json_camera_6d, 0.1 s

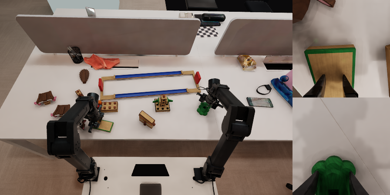R 403 41 1028, 15 32 94, 81 50 -30, 41. L -287 156 942, -2 53 85, 23 -82 52, 26. Camera 915, 2 -53 -85
{"right": {"position": [0.403, 0.041, 1.028], "rotation": [0.567, -0.804, 0.182, 0.810, 0.503, -0.302], "gripper": 0.041}, "left": {"position": [-0.287, 0.156, 0.942], "rotation": [-0.974, -0.204, 0.102, 0.227, -0.824, 0.518], "gripper": 0.026}}

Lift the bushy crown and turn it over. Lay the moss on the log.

{"right": {"position": [0.402, 0.048, 1.037], "rotation": [0.566, -0.801, 0.197, 0.813, 0.503, -0.292], "gripper": 0.000}, "left": {"position": [-0.287, 0.160, 0.950], "rotation": [-0.974, -0.204, 0.103, 0.227, -0.826, 0.516], "gripper": 0.000}}
